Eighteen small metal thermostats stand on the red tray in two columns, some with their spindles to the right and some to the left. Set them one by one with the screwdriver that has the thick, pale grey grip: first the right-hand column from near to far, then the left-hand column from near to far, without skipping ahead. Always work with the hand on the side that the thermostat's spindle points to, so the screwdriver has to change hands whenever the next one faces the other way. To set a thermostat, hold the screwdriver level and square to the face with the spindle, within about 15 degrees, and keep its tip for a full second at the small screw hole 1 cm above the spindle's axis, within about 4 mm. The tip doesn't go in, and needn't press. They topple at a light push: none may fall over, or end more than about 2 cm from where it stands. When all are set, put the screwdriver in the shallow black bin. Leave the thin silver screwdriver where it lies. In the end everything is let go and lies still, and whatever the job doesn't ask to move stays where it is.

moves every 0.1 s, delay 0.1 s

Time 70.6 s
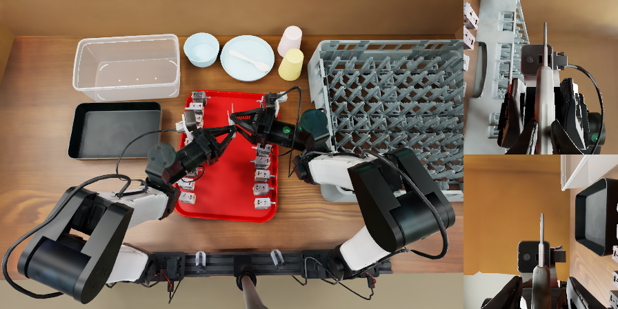C572 R501647322405502530501600499034 L504648315580501560499400503010

L499502499
L499502499
L499502499
L500502499
R503501500 L497502496
R506501499 L494502494
R521501494500501500500 L484502486503500507490
R536501490500502500500 L473503480507500513490
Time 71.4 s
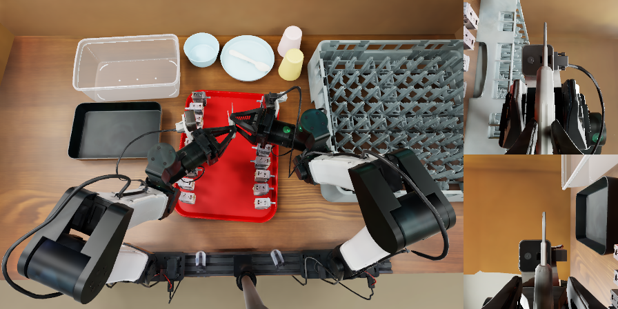C572 R503647321405502530501600498034 L502649314580503560501400504010

R553501498500508500500 L472504488518503528490
R561498506500512500500 L478509499527507540490
R564498517500517500500 L489508511536515549490
R563498522500519500500 L496498523545521553490
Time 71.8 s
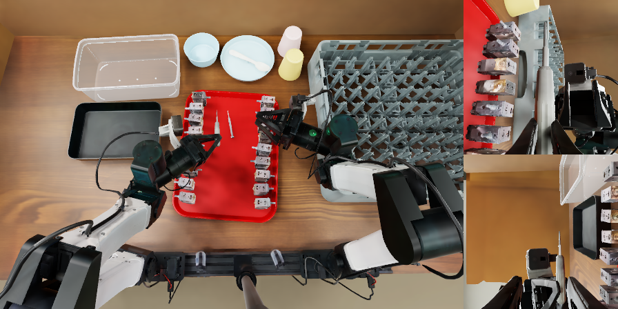C572 R523645324410501544500600499034 L493656313576527559537407495010

R562500525499521500500 L500495527548528554490
R563500527498522500500 L500500527547532554490
R562500527498522500500 L499507528544537553490
R561498529499521500500 L497510530542541551490
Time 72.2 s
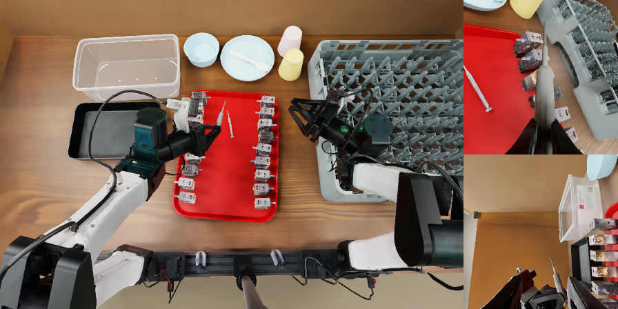C572 R543645333422502563500600497034 L493657320573548549569447450010

R553495528501517500500 L497510532541546548490
R545494526502513500500 L497510533540550544490
R530499519500509500500 L500514531538553539490
R519505514498506500500 L504518529535555535490
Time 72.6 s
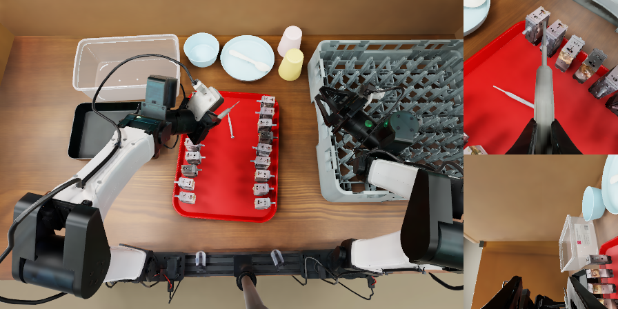C572 R558642339432500574500600499034 L492661330565568533547498412010

R511505510498503500500 L510523524528550528490
R509504509 L516525520523544522490
R507505508 L521525513515531513490
R506506507 L521524509509518506490
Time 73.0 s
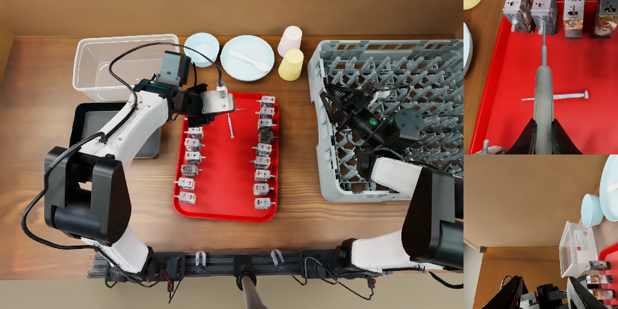C572 R559642340433501574500600499034 L495668337558578522501526403010

R506506507 L515517504504509502490
R505505505 L511511503501504500490
R503502503 L508506501
R502501502 L507505501
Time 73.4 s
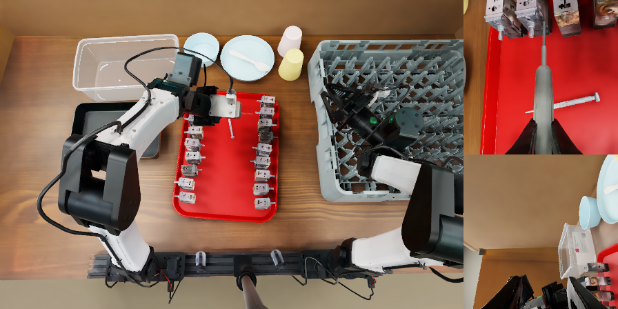C572 R560643341434502575499600497034 L497671338558579521494530405010

R501500502 L507505501
R501500501 L507504501
L506504500
L505501500
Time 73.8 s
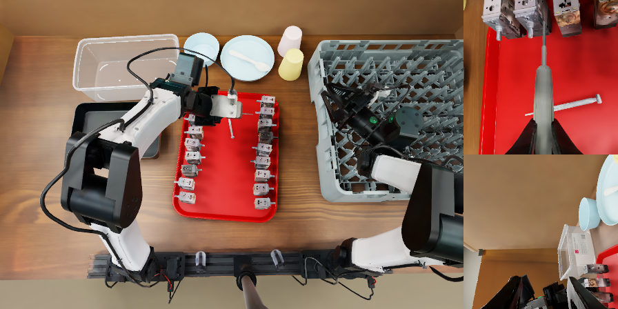C572 R560643341434502575500600498034 L498673339558579520493529405010

L503499500
L502498500
L502499499
hold
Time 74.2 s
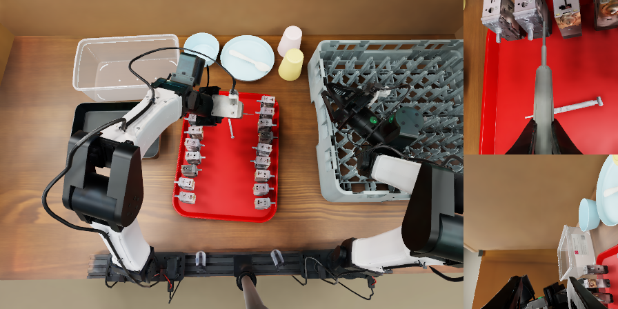C572 R560643342434502575500600498034 L499672339558579520493529405010

hold
hold
hold
hold
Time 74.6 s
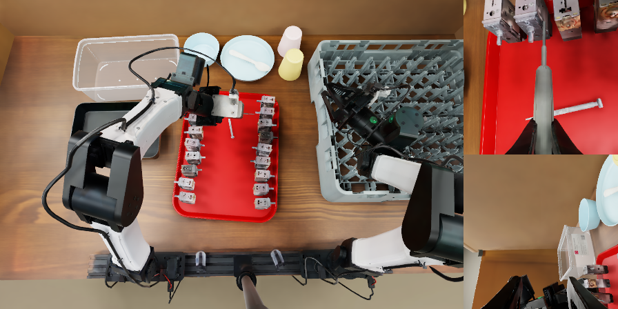C572 R560643342434502575500600498034 L499672339559578520493529405010

L500503502
L500505505
L500508509
L500509513
L501510514501500501490
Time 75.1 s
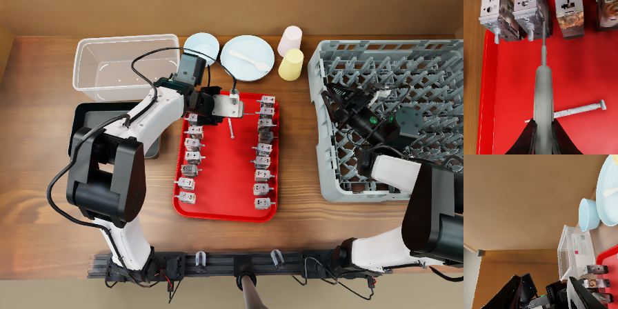C572 R560643342434502575500600498034 L500675341559579519493528404010

L501510514
L502508511
L504507509
L505505505
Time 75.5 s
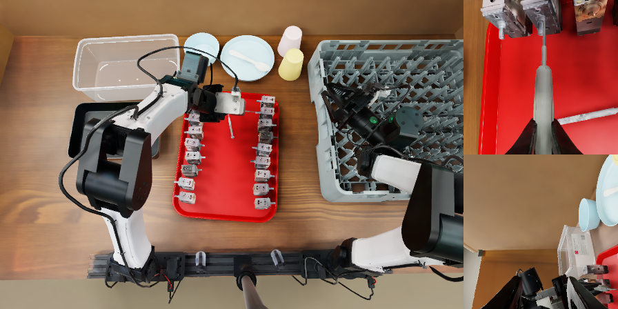C572 R560643342434502575500600498034 L501678344559579519493528404010

L506504503
L504503502
L503503502
L500502503
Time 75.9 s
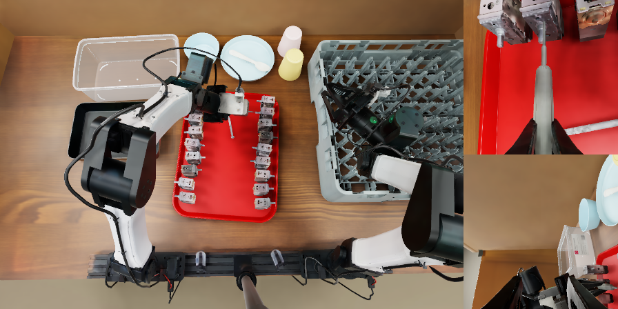C572 R560643342434502575500600498034 L503679344559578519492529405011

L498501503
L497501503
L497500503
L497500503
L498501503
L498501502
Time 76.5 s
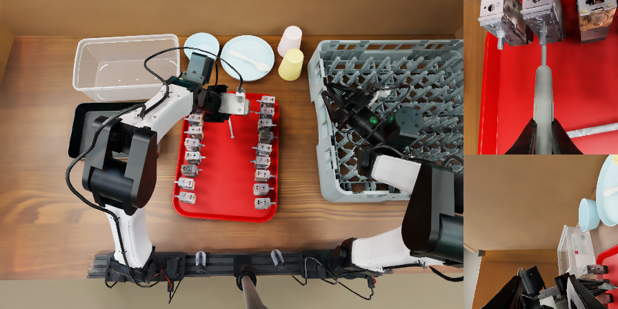C572 R560643342434502575500600498034 L504679345559578519493529405011

L498501501
hold
hold
hold
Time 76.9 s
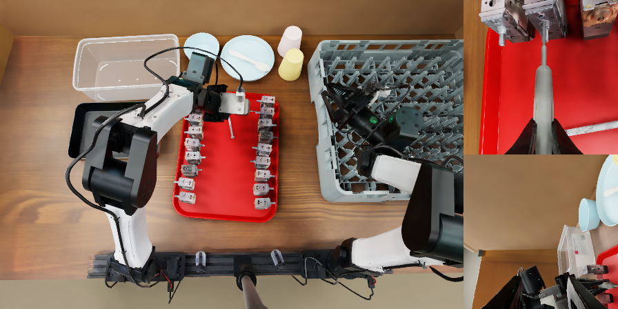C572 R560643342434502575500600498034 L503680345558579520493529405011

hold
L501500500
L503500500
L504500500
L504501500499499500490
L503501500
hold
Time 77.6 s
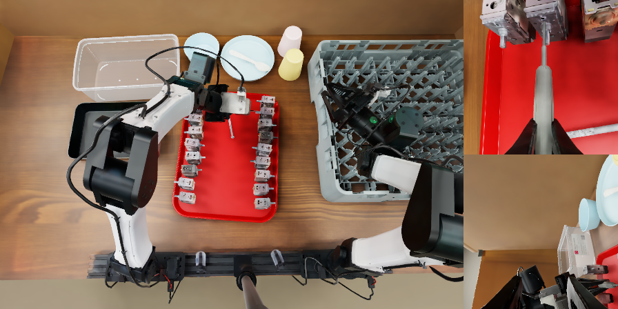C572 R560643342434502575500600498034 L504680345558579520494529404011

hold
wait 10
L498499501
L495499502
L491497503
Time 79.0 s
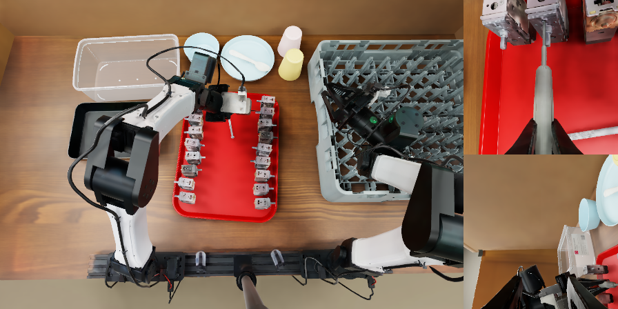C572 R560643342434502575500600498034 L504679345558579520494529404011

L487496504
L487496507
L486495513
L488497517501502500490
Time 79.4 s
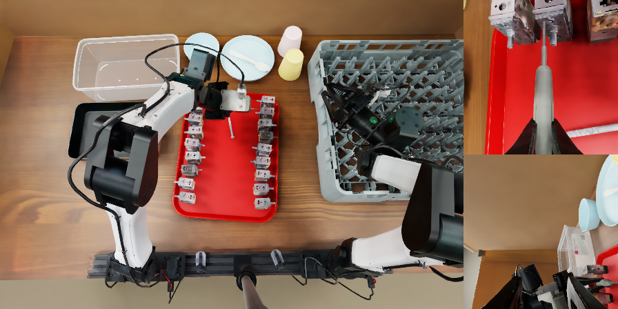C572 R560643342434502575500600498034 L503678348557579520494529404011

L490499517
L494501515
L497502513
L501503508
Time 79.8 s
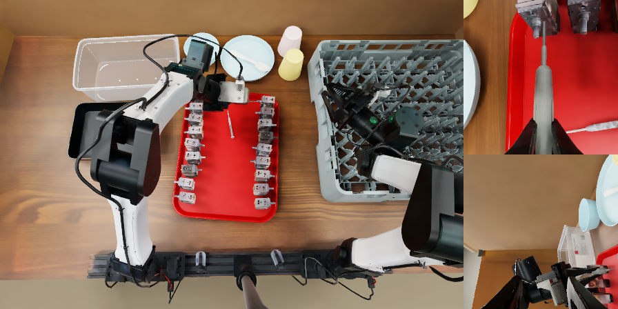C572 R560643342434502575500600498034 L503678353557580521493530405011

L503504504
L504505500
L505504500
L504502499
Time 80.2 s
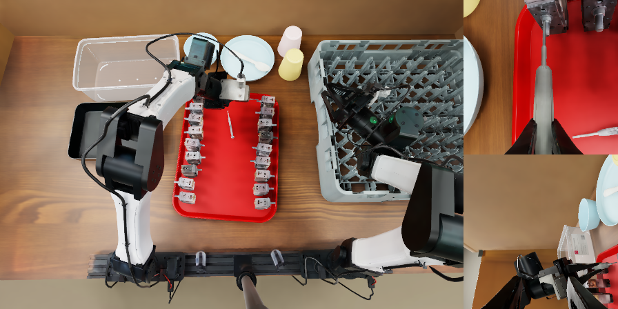C572 R560643342434502575500600498034 L503680355557580520493529405011

L504500499
L502499499
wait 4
L503500500
L505500500
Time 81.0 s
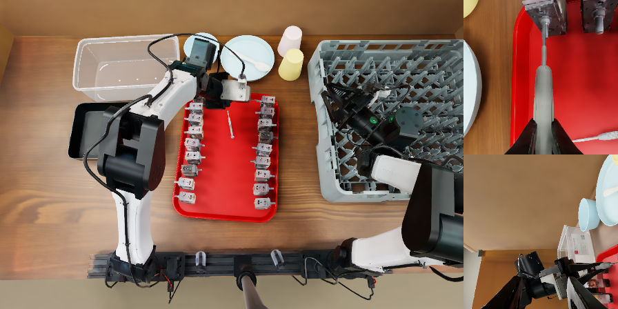C572 R560644342434502575500600498034 L504680355557580520493529405011

L506500501
L507500501
L505500500
L503500500
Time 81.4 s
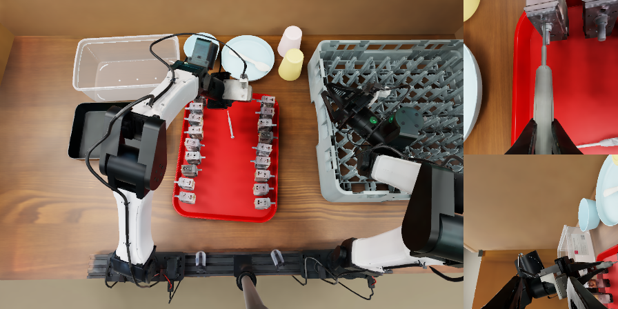C572 R560644342434502575500600498034 L505680355558579520493529405011

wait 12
L498497500
L496494500
L485480500499499501490
L474468498498499502490
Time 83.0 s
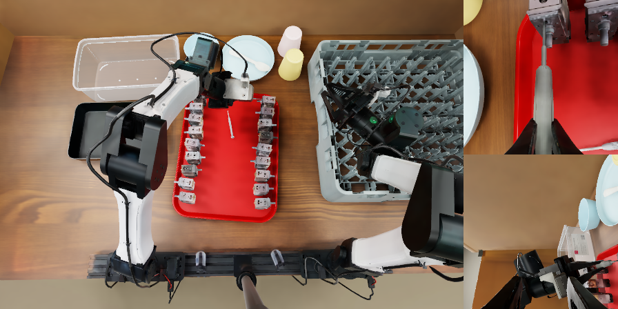C572 R560644342434502575500600498034 L506679354557580518492527404011

L458461485497499504490
L442456474498498506490
L435457460497498508490
L435465449495499510490
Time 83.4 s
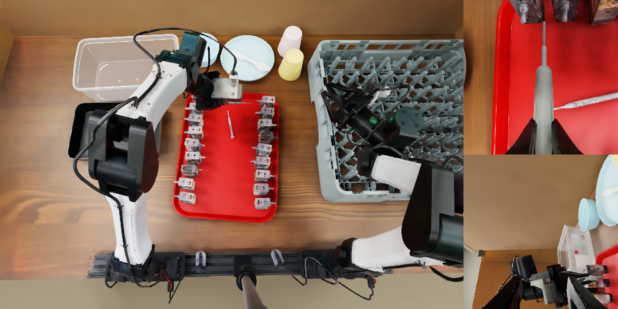C572 R560644342434502575500600498034 L492670346553584511494516402011

L437479442491500512490
L436488440488501513490
L435490439487501511490
L435488439487502509490
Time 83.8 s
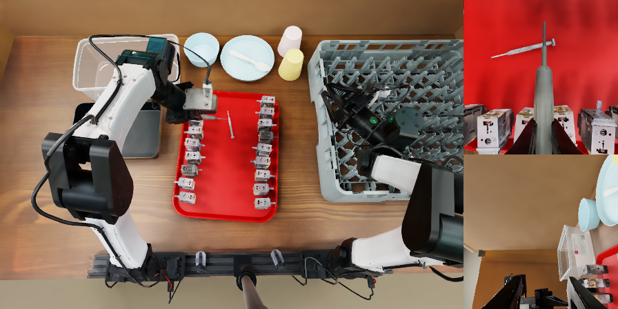C572 R560643342434502575500600498034 L475665327545589496495498400011

L436487438487503506490
L437488438487505504490
L439489437488506502490
L441490436489506500490
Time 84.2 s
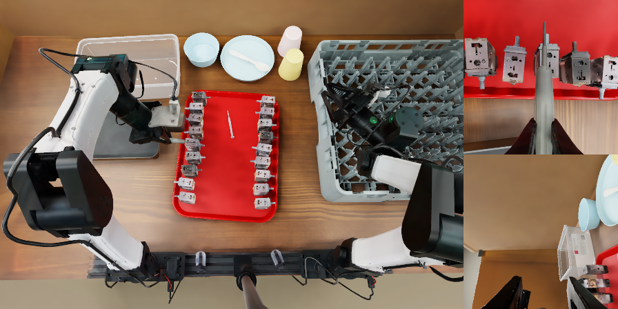C572 R560643342434502575500600498034 L456661308544587479498477403011

L453500441492507500490
L466511447494508499490
L485518461496508500490
L497520473498506500490
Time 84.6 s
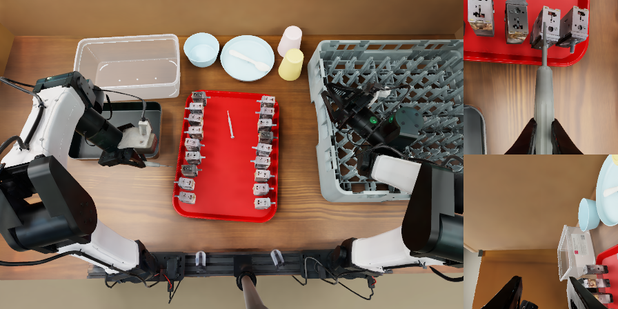C572 R560643342434502575500600498034 L445664294546583469495468405011

L501513483500505501490
L500506485500503501490
L499501488500503501490
L499499488500503501490
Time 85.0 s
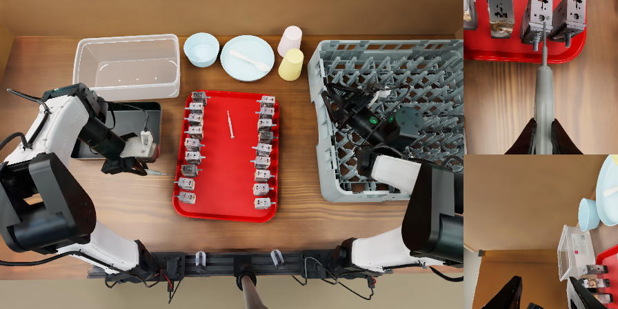C572 R560643342434502575500600498034 L445668293546583469494468405011

L499498488500503501490
L499498488500503501490
L499498488500503501490
L499498488500503501490
L498498491500503502490
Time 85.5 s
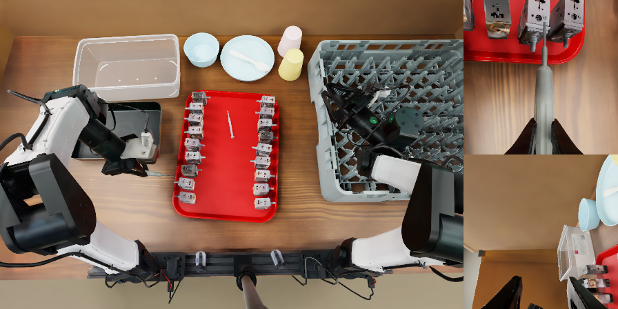C572 R560643342434502575500600498034 L445668291546583469493468405011

L498498494
L498499496
L499500497
L500500497
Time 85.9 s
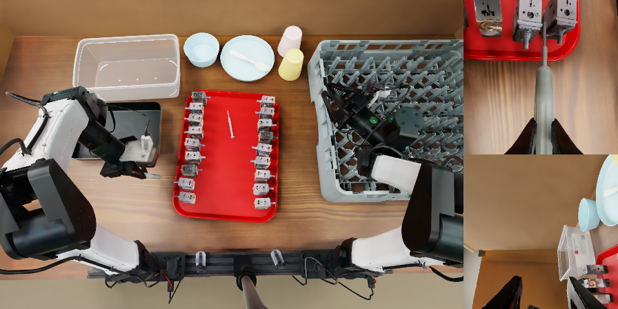C572 R560643342434502575500600498034 L445668290544584468492469405011

L501499498
hold
hold
hold
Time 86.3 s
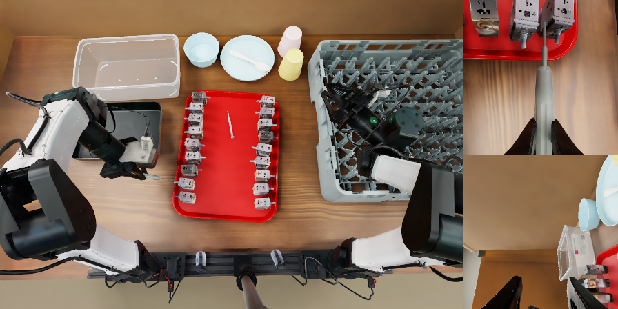C572 R560643342434502575500600498034 L445668290543584468492468406011

hold
L499503497
L498506494
L497512489
L494517488
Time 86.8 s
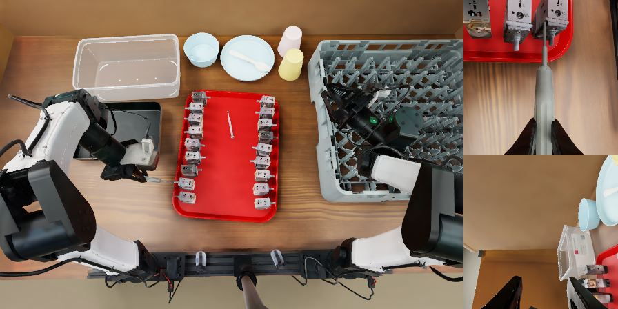C572 R560643342434502575500600498034 L445669287544583466491467406011

L494518487
L493518487
L496515491
L499513494
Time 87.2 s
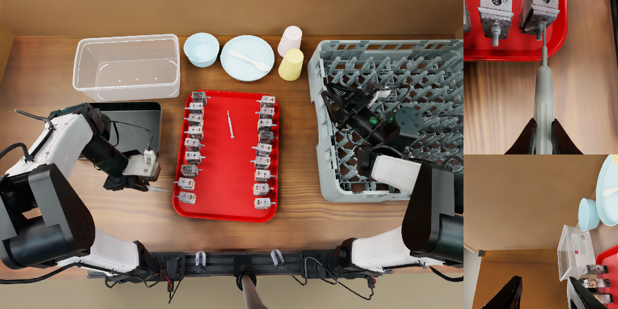C572 R560643342434502575500600498034 L445674282543583466490467406011

L501509497
L503507499
L503505501
L503505503
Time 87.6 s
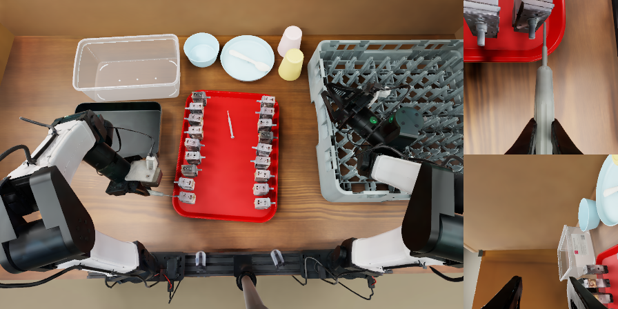C572 R560643342434502575500600498034 L446676280543584466490467406011

L502504503
L502503503
L501502503
L501502503
L501502504
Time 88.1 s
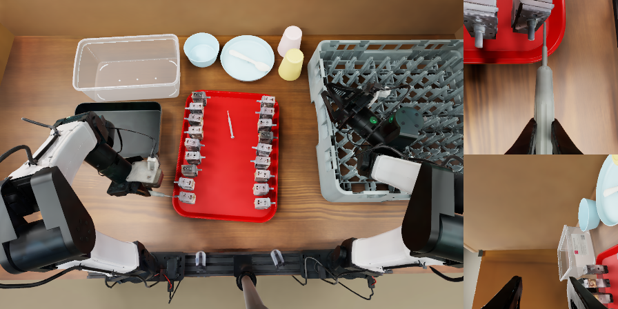C572 R560643342434502575500600498034 L446677281543584466490468406011

L501502503
L501501502
hold
hold
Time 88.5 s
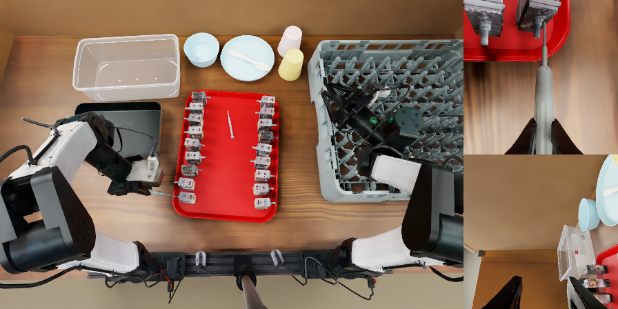C572 R560643342434502575500600498034 L446677281543584467491468406011

hold
hold
hold
hold
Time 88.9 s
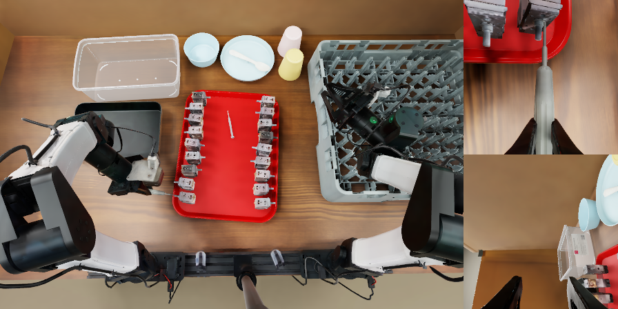C572 R560643341434502575500600498034 L446677281543584468492468406011

L502501500
L503501500
L504502500
L504501500
L503501500
hold
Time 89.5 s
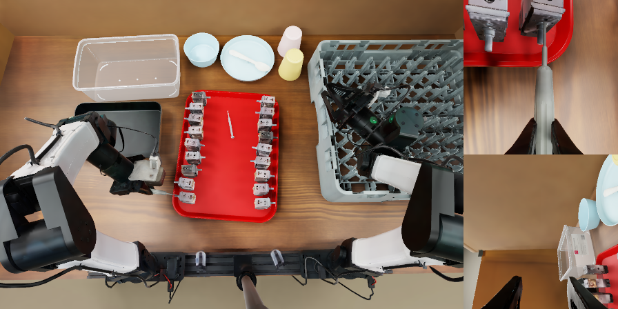C572 R560643341434502575500600498034 L447678282543584468492468406011

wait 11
L497499500
L495499500
L489497503
L483495505
L479495511500501499490
L478495516501501499490
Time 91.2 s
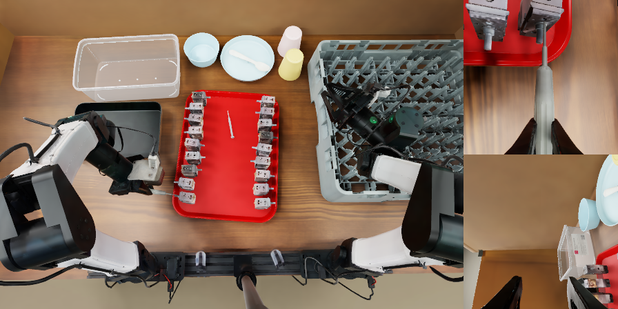C572 R560643341434502575500600498034 L446677282545583467493467406011

L481497518501502499490
L485498517501502499490
L491500516501501499490
L495501514501501498490
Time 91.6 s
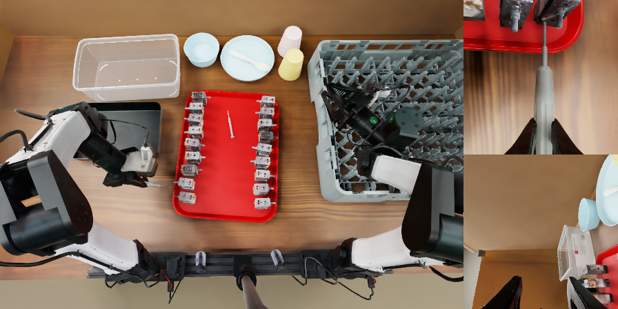C572 R560643341434502575500600498034 L443677287546582467491467406011

L500501510
L505502508
L506502506
L508503506
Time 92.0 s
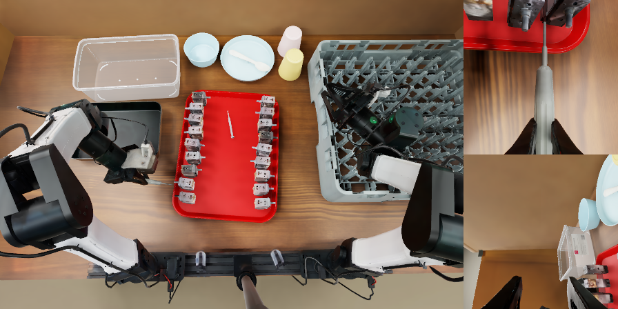C572 R560643341434502575500600498034 L444678289547582468491468406011

L505502503
L503501501
hold
hold
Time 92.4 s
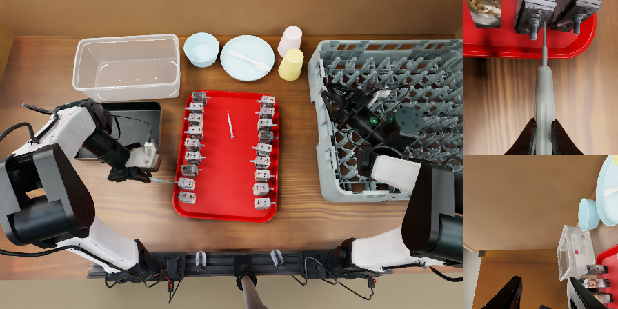C572 R560643341434502575500600498034 L445678290547582468491469405011

hold
hold
hold
hold
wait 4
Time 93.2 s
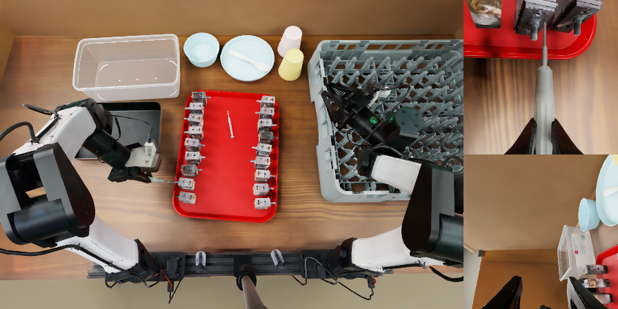C572 R560643341434502575500600498034 L445679290548582468491468406011

hold
L501501501
L503501502
L504501503
L504501504
L502500503
L501500503
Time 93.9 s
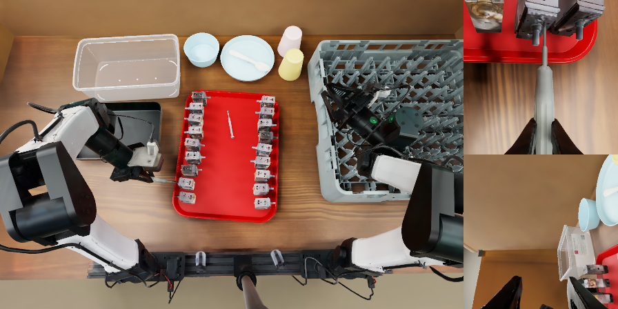C572 R560643341434502575500600498034 L446679290548581467490468406011

L500500503
L500500503
L500499502
L500499502
L500499502
L499499502
L499499502
L499499502
L499499502
L499499502
L499499502
L499499502
L499499503
L499499503
L499499503
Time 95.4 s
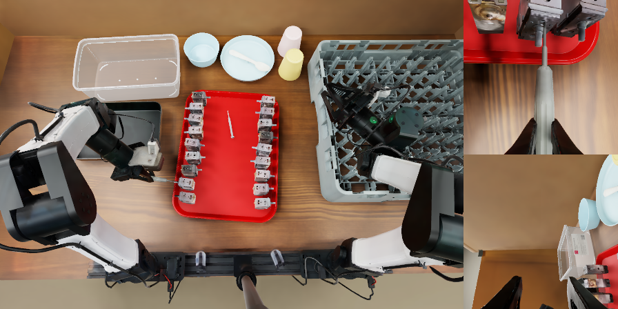C572 R560643341434502575500600498034 L446679291548582468491468406011

hold
hold
hold
hold
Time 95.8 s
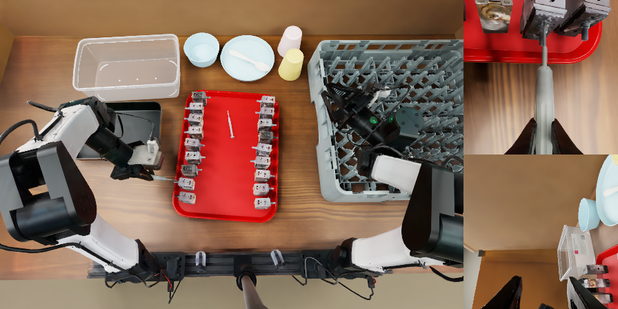C572 R560643341434502575500600498034 L446679292548582468491469406011

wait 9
L498497499
L496494500
L488481502501499501490
L480469503501498502490
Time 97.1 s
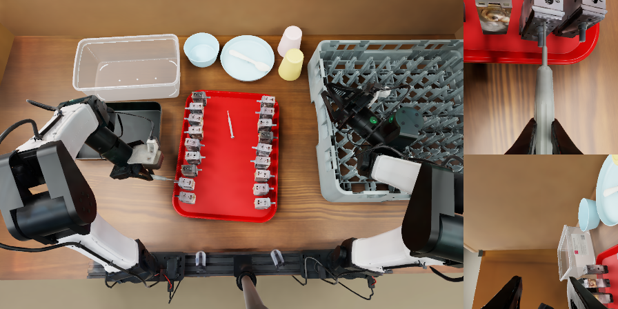C572 R560643341434502575500600498034 L446676291548581466491467406011

L488462509505485508490
L500459514508474515490
L517460514509462517490
L529464516509453514490
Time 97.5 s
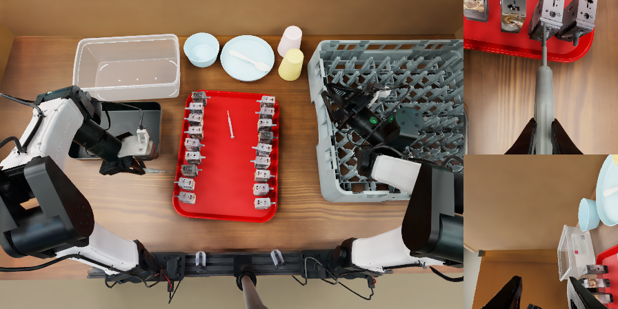C572 R560643341434502575500600498034 L444664296544588483512476404011

L538473510506447504490
L540480505503443496490
R498500499 L539484504501442486490
R496501498 L539486504500442479490
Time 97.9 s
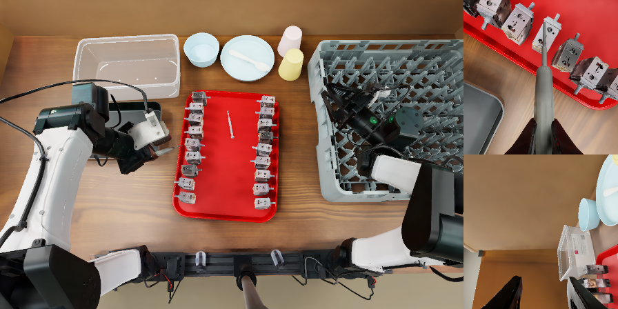C572 R560643341434502575500600498034 L456655302541589519557491418011

R486501493500497500500 L539489504498445470490
R477502489500495500500 L539491503496448464490
R460501481501490500500 L539493502493454457490
R450501476501486500500 L539495501491459452490
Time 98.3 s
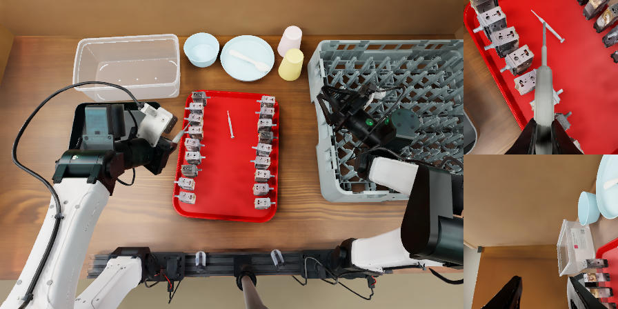C572 R554644338430502572500600497034 L469650307549571550584475452011

R444502473501482500500 L539498501486466447490
R441502471500479500500 L539501500483472443490
R440503469500477500500 L540503500479480441490
R439503467500476500500 L541505499475486440490
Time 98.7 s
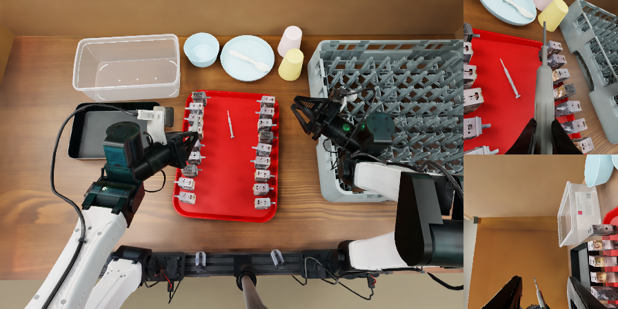C572 R535645330417502556500600498034 L483646312565537567568432471011

R443504468500478500500 L542508501471494443490
R447505470500481500500 L541513501468500447490
R458506477500486500500 L535514501469503457490
R467508483499490500500 L529514500472504466490
